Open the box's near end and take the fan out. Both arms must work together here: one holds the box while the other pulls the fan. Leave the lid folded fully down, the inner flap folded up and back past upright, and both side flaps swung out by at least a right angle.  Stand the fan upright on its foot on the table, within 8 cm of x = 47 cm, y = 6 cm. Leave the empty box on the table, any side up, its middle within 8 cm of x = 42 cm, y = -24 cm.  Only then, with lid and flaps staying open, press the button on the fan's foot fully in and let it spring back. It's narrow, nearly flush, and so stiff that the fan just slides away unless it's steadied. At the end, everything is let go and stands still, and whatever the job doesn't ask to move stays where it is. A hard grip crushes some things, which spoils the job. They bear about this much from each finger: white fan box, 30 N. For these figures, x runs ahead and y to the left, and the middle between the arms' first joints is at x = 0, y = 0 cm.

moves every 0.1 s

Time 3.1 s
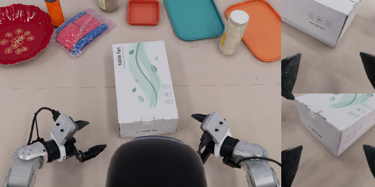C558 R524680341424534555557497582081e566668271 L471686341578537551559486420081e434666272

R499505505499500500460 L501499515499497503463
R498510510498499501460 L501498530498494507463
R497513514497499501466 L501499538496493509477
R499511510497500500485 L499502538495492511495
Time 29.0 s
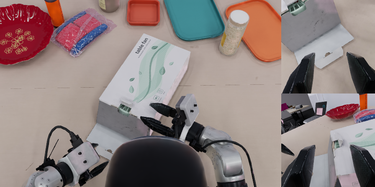C558 R500668348411503546545528585044e548675282 L476683326561552559555525421044e424650261

R499500510490491508486
R502502505494496504486
R502501501497499502486
R502498502499500501486
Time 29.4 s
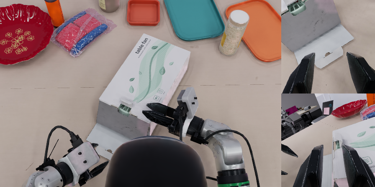C558 R500669349409502541539535585025e549673287 L475683326561552559555525421044e424650261

R501497501499500501486
R501497501500500501488
R501498501500500501491
R501498501500500501493
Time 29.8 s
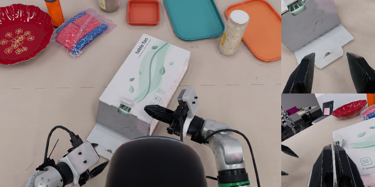C558 R500669349409501541538536585002e549673287 L475683326561552559555525421044e424650261

hold
hold
hold
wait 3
L500500500500500500537
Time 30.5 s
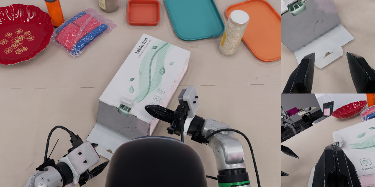C558 R500668350409501541538536585000e549673287 L475683326561552559555526421051e424650261

L500500500500500500537
L500499500500500500523
L500499500500500500505
hold
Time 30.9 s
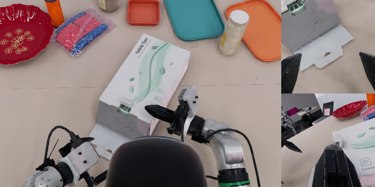C558 R500668350409501541538536585000e549673287 L475683326561553559555525421080e424650261

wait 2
R501500500500503500500 L505502505499503497500
R502501499500505500500 L511504509498506494500
R503500498500509500500 L514508512498508491500
R504500497500512500500 L515510511497509490500
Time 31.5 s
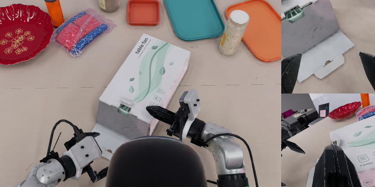C558 R501669349412501548545536582000e548675284 L479684330569548554551521417080e425654266

R505498496501515500500 L514510511497509490500
R506498496501517499500 L514509511497509491500
R506498496501518499500 L514509511497508491500
R506499496501518498500 L514509511497509491500
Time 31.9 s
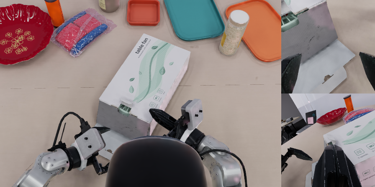C558 R504668348424500565560537571000e544678275 L484686334579541545544512411080e429659272

R505499496501518498500 L514509511497509491500
R503499495501518498500 L514509511497509492500
R500498496501511499500 L509506507498506495500
R500498497501510499500 L508505507498505495500
